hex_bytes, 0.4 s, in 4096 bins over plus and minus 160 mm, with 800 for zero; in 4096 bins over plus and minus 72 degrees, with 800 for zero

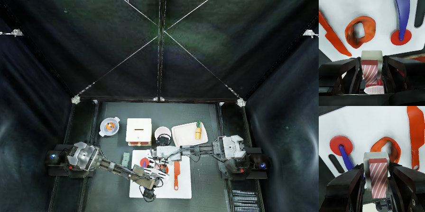R 12 1110 184, -1 100 -2, 96 1 -28, 37. L 2 1111 148, 10 93 35, -96 0 27, 38. Camera 1233, 1 90 44, 100 -1 0

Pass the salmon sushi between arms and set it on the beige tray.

800800800800800800FFF7E47FA7FF8037EF806000
